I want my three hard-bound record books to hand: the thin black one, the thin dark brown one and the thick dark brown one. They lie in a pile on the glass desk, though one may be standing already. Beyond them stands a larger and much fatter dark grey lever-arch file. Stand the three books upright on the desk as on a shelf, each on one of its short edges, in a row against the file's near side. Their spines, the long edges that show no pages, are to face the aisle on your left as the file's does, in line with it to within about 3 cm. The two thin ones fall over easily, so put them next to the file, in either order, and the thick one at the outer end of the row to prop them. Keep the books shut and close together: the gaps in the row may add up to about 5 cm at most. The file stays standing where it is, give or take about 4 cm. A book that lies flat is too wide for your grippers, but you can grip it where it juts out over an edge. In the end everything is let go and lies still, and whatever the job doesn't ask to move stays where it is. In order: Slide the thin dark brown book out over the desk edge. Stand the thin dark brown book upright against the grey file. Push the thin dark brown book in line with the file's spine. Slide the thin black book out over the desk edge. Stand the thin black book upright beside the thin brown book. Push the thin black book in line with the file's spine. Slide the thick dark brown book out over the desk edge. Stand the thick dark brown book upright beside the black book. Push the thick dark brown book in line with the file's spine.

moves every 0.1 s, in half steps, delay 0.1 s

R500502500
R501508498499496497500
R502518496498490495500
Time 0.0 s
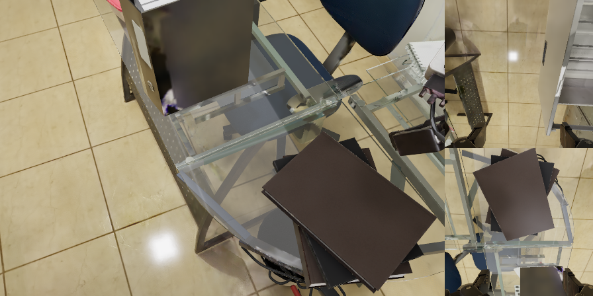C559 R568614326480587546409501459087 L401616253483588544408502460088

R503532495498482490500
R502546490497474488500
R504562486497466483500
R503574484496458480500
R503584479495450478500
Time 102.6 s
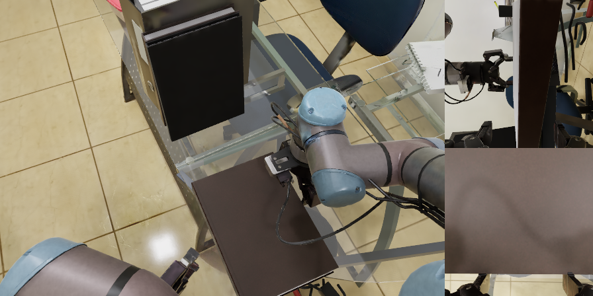C559 R542712350500600500460500591087 L488707310561508579492600496075

R505474513
R553448533
R598424550
R629406564
R641398567
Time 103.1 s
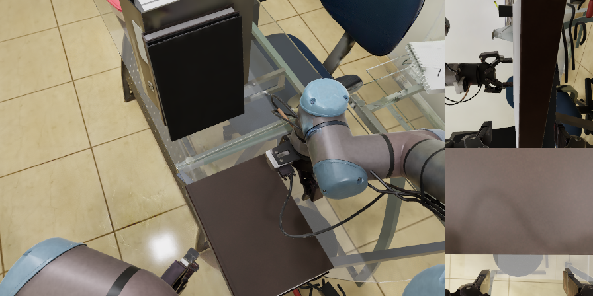C559 R546708353500600499458501591087 L488707310561508579492600496075

R611420551
R612420552
R580442537
R554458525
R533474515
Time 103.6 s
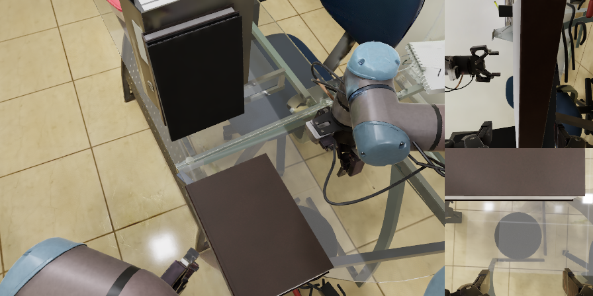C559 R564695362500600499458501591087 L488707310561508579492600496075

R516486508
R506492505
R503494503
R501496503
hold
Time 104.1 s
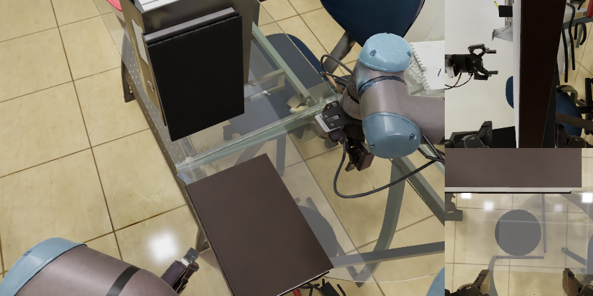C559 R566694363500600499458500591087 L488707310561508579492600496075

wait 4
L509504504
L520510509
L529514513
L537520515
L539522516
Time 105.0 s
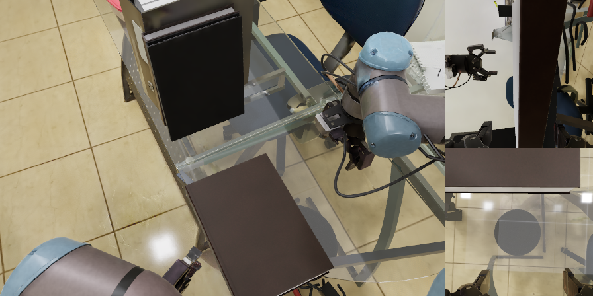C559 R566693363500600500458500591087 L490708311560507579492600496075

L532518512
L532514517
L533510520
L535508525
L538506528
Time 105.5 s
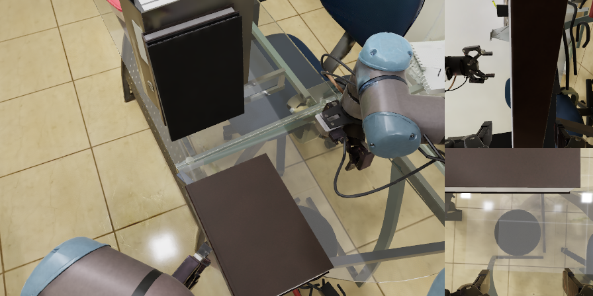C559 R566693363500600500458500591087 L496710314560507579492600496075

L529504522
L531502523
L533502524
L537500526
L538500528
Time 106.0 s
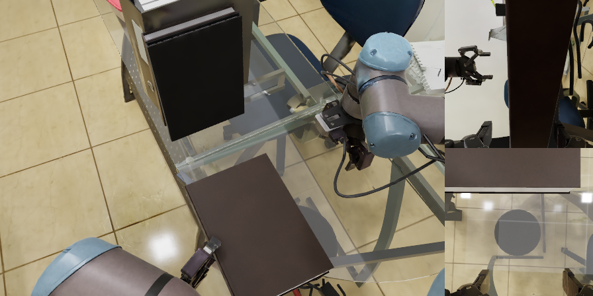C559 R566693363500600500458500591087 L500711317560508579492600496075

L531500523
L521498516500500500460
L514498509500500500460
L509494504500500500460
L505490503
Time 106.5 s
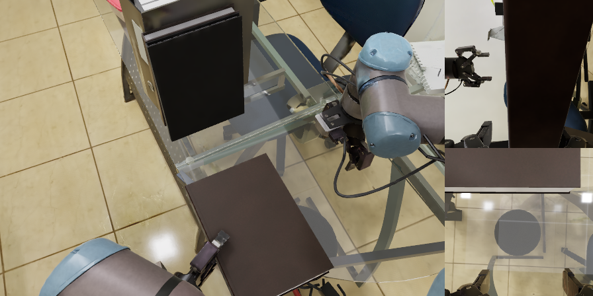C559 R566693363500600500458500591087 L504711320560508579492600496063

L504486502502500501460
L504480500502500501460
L503474499502500501460
L503466499502500501460
L503440499
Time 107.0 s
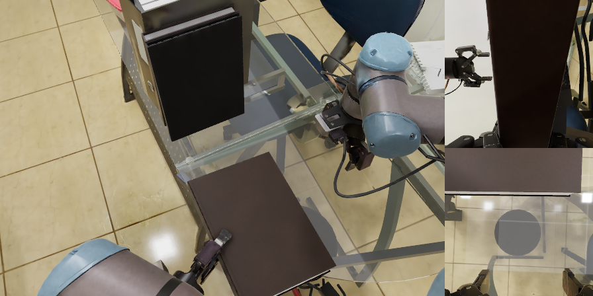C559 R566693363500600500458500591087 L504709320560509579492600496048

L503418499
L501426498
L501444498
L501460498
L501476498
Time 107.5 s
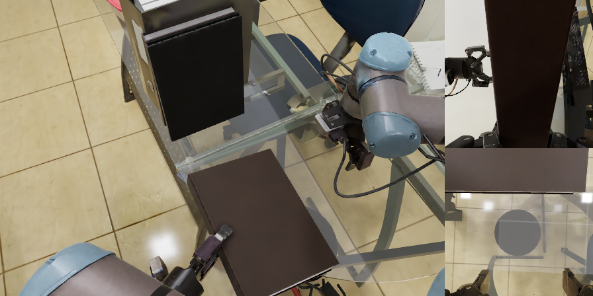C559 R566693363500600500458500591087 L504701320560509579491600495048

L502484501
L502486501
L502490501
L500492500
L501496498
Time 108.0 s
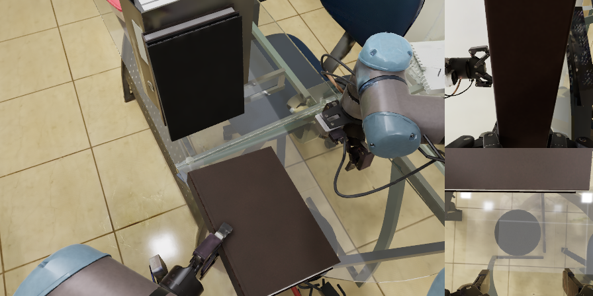C559 R566693363500600500458500591087 L504699320560508579491600496048

hold
hold
hold
hold
hold
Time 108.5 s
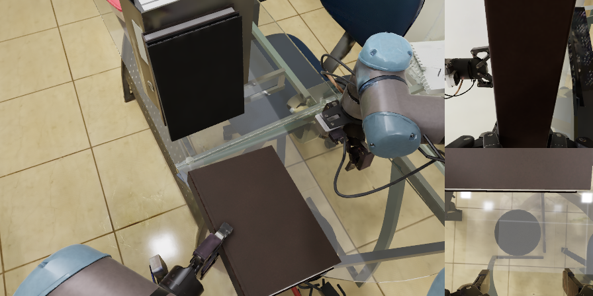C559 R566693363500600500458500591087 L504699320560507579492600497048

hold
L484508526497498492490
L444520578494494480490
L397528626492492465490
L380530636493490464490
L399524609494492471490
L430516571496496480490
L460510539498498490490
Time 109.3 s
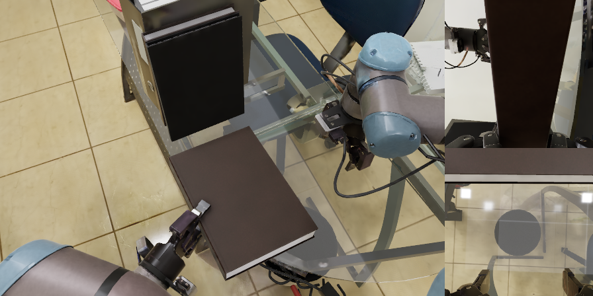C559 R566693363500600500458500591087 L491702336558501582507600494048

L480506519
L491504509
L496502505
L498502504
hold
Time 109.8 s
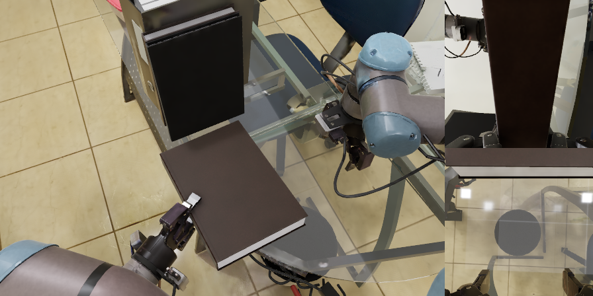C559 R566693363500600500458500591087 L488703339557500582509599493048

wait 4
L498496504487500494490
L496492509475500488490
L492472518461500480490
L486450525452500475490
L483436532445500472490
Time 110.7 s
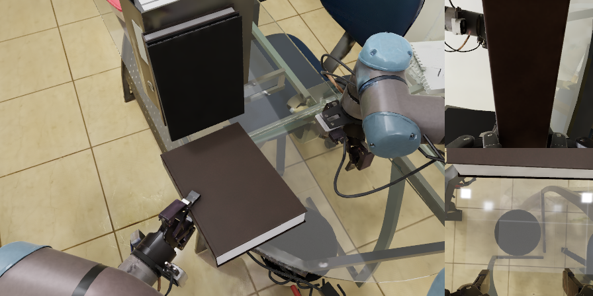C559 R566693363500600500458500591087 L488702340558505582513598484048

L479428536442500469490
L476426542442500469490
L474426545440500468490
L472428551439500470490
L470430555439500470490
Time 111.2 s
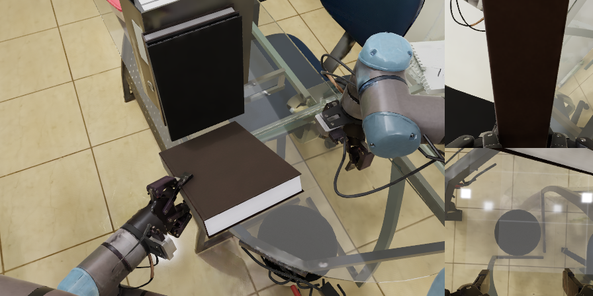C559 R566693363500600500458500591087 L485692347560522577529584454048

L469436558439500470490
L467442562439500470490
L469452558446500473490
L471460553452500475490
L474468545459500479490
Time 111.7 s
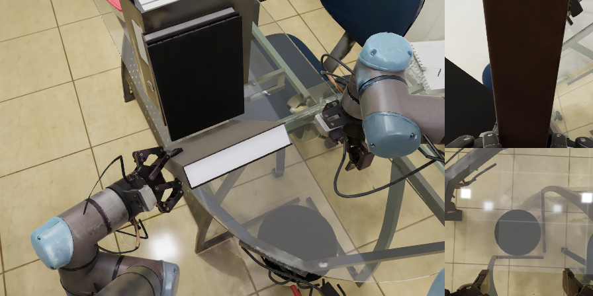C559 R566693363500600500458500591087 L481684355564534569539563433048

L477472540465498481490
L478478538470498484490
L478482538475500486490
L477484540477500487490
L476486542479500488490
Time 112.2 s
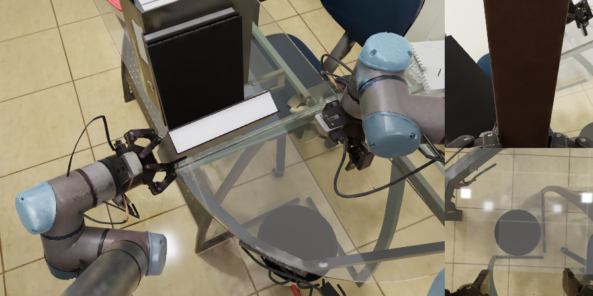C559 R566693363500600500458500591087 L477681361567540563545546423048

L476490542481500489490
L478494543480500491490
L481496535484500492490
L481498535484500492490
L480498535484500492490
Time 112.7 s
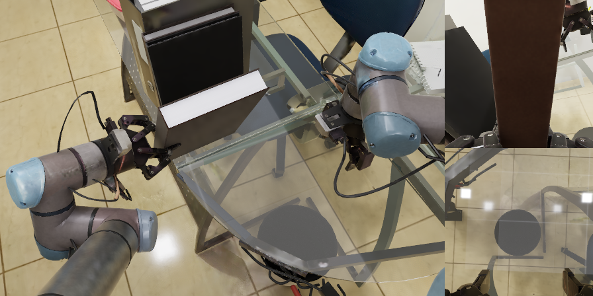C559 R566693363500600500458500591087 L474679368569542558547535419048

L478500538482500492490
L476500542482500492490
L475500544482500492490
L475500544482500492490
L477500540482500492490
